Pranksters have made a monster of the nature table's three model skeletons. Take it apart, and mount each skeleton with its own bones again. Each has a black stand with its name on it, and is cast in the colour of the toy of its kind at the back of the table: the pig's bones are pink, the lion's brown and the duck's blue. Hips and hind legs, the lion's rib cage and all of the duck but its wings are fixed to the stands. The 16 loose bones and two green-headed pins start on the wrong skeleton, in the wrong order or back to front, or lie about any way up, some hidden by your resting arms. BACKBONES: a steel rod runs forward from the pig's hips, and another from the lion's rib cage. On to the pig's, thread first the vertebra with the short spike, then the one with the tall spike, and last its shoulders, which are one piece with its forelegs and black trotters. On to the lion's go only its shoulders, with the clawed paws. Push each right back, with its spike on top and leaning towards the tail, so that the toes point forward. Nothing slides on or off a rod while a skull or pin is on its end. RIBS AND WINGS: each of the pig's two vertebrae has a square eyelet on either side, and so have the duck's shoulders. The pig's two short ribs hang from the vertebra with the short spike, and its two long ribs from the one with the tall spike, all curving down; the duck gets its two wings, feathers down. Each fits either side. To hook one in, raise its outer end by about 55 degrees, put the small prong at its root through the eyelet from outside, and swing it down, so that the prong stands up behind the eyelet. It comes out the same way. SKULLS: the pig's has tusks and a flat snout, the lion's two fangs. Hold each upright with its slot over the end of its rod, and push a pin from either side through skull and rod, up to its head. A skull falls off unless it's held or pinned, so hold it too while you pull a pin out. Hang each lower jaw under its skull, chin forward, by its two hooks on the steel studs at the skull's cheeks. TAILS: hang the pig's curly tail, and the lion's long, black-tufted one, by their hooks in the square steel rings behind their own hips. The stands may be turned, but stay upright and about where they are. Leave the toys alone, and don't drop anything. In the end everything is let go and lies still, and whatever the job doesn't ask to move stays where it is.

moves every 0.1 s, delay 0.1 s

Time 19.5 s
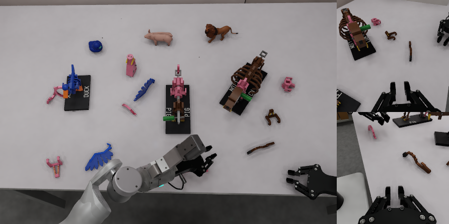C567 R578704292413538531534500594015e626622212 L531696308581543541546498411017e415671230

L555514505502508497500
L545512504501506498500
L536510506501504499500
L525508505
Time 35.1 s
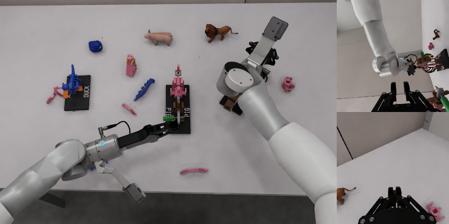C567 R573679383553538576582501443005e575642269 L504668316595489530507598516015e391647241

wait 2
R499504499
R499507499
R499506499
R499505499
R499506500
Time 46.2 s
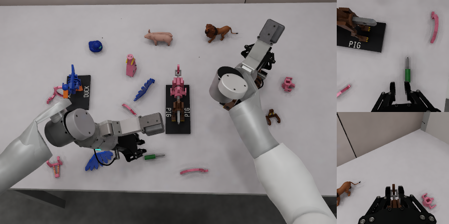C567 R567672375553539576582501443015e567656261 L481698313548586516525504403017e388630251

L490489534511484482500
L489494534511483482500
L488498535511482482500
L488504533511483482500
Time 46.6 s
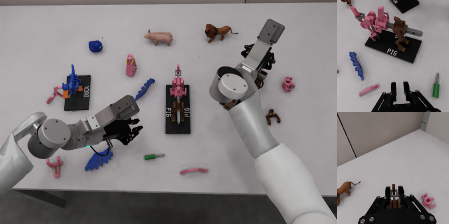C567 R567672375553539576582501443015e567656261 L478693328562565543550509414015e384634242

L489507533511483483500
L490512533510483482500
L491513533510484481500
L493515531508486485500
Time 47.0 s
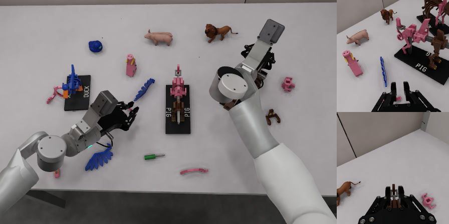C567 R567672375553539576582501443015e567656261 L475695343563538567571505430015e386642239

L497513528507489489500
L502508521504494494500
L504506514e514513505
L503499509e508507502
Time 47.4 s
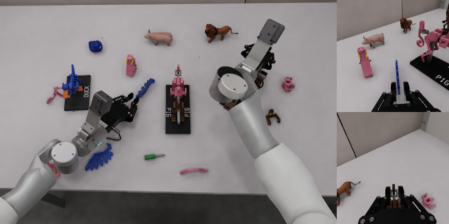C567 R567672375553539576582501443015e567656261 L474700353558525577580500440015e394651240

L501498504
hold
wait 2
L504501507
L508503511
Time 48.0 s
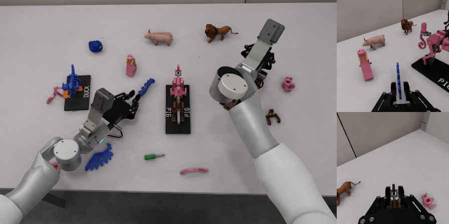C567 R567672375553539576582501443015e567656261 L475700355558524578580500440015e396653241

L507501510
L505502508
L505502508
L506502507
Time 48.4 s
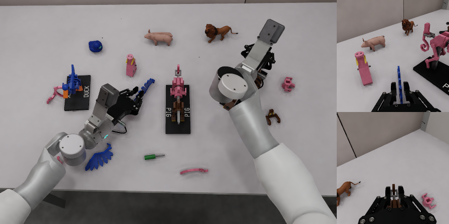C567 R567672375553539576582501443015e567656261 L478701358558524578580499440015e399654244

L503501504
L503501504
L504501506
L505500505
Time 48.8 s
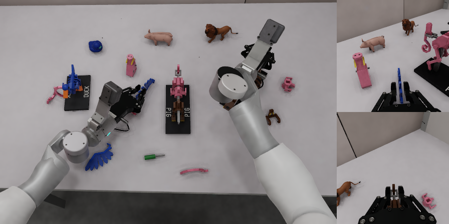C567 R567672375553539576582501443015e567656261 L479701360558524578580499440015e402655245

L503500504500500500494
L502500503500500500494
L501500502500500500488
L501500501500500500492
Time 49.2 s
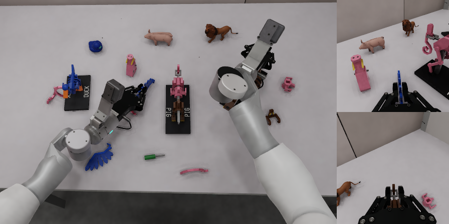C567 R567672375553539576582501443015e567656261 L480702362558524578580499440006e403656246

hold
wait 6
L500490500
L499480500
L498473501
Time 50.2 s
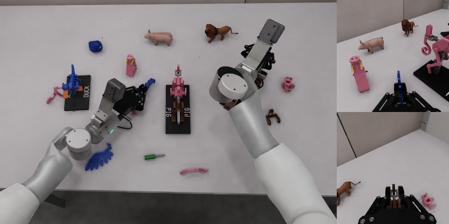C567 R567672375553539576582501443015e567656261 L481700361558525577580499440004e402655246

L499473501
L500483500
L499493500
L498499501
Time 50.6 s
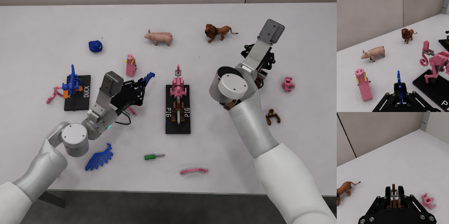C567 R567672375553539576582501443015e567656261 L481692361558524578580499440004e399653246

L498499501
L498499501
L498499500
L498499500
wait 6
R492498492500491497500 L502495491501504502497
R483496483500482495500 L504491481503508505497
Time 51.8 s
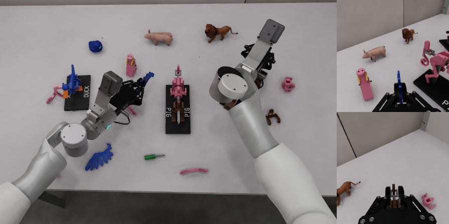C567 R566672375551538577583500445015e569656259 L481692361559524577580500439004e398652245

R478497475500476493500 L507487467504513508497
R475496472501473492500 L509482457504516510497
R475496470501472492500e543504468 L511477451505519512497
R475497470500473492500e542497471 L513475449506521513497
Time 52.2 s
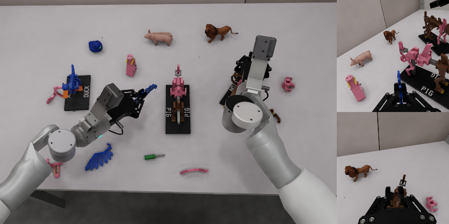C567 R556670366524534591597491478015e584659249 L483685346570528566565513425004e390645242

R476497470500473492500 L516474455506522513497
R476495471501472492500 L518473461507522513497
R477495471501473491500 L521472472507522513497
R477495471501473491500 L522472479507522513497
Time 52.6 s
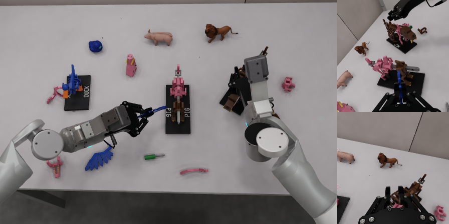C567 R545668355489533594596480519015e601654238 L490676328582538544534530411004e384636240

R477495471501473492500 L521473487506519511497
R478493472501473492500 L520477490505517510497
R477493472501473492500 L515484494504512507497
R478493473502473492500 L510489497503507504497
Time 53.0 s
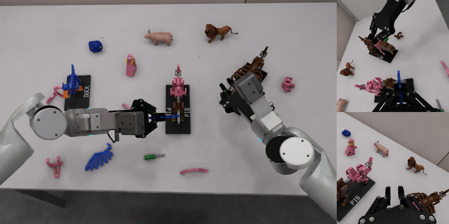C567 R533666342455535582578470555015e613642234 L497666321584548524503541409004e386632247

R478494473502473492500 L504496499501503502497
R478494474501474491500 L502499501
R478493474501474492500
R478492474502473493500
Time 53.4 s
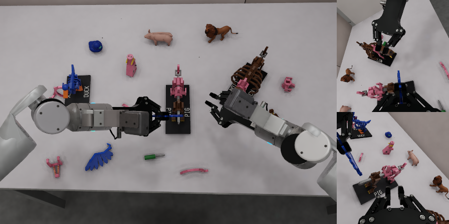C567 R522664330430542558545462581015e618633234 L499664320584549522499542409004e387631249

R479493476502474492500
R479493477501475492500
R479497487501483495500
R480502497501491498500e488511515
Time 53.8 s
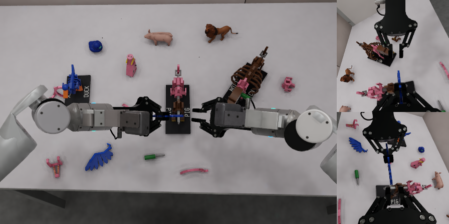C567 R512662319418550530508458591015e617631239 L499664320584550522499542409004e387631249

R483506500500496499500e489512510
R488506503
R495504503
R499502501
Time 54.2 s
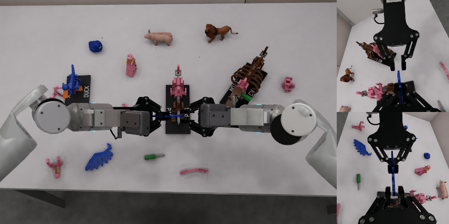C567 R506664319418551525502458591015e613634243 L499664320584550522499542409004e388631249

hold
hold
R494505503
R490508504
R491506502
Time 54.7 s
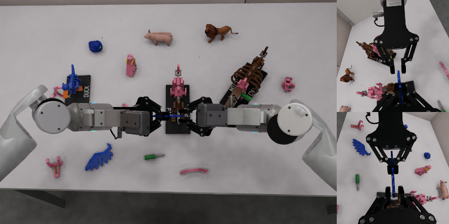C567 R505666320418551526502458591015e612635244 L499664321584550522499542409004e388631249

R493504503
R492504503
R493504502
R496502501
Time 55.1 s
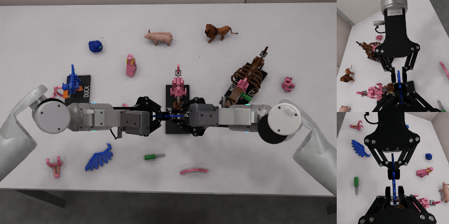C567 R501668321418551525502458591015e610637246 L499664320584550522499542409004e388631249

R496502502
R494503502
R495503502
R496501502500500500495
